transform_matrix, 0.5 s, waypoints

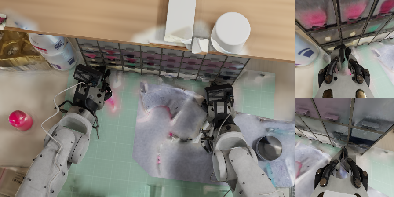R 557 -160 27, 90 26 -35, 27 -96 0, 0. L 559 148 30, 91 -24 -34, -26 -97 -1, 0. Camera 236 -13 1178, 22 3 -97, 12 -99 0
right matrix: 0.333 0.272 0.903 0.557 0.093 -0.962 0.256 -0.160 0.938 -0.001 -0.346 0.027; gripper: 0.000
left matrix: 0.326 -0.260 0.909 0.559 -0.095 -0.966 -0.242 0.148 0.941 -0.008 -0.339 0.030; gripper: 0.000

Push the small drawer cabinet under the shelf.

right matrix: 0.332 0.268 0.904 0.608 0.092 -0.963 0.252 -0.162 0.939 -0.001 -0.344 0.028
left matrix: 0.323 -0.259 0.910 0.608 -0.092 -0.966 -0.242 0.149 0.942 -0.005 -0.336 0.031
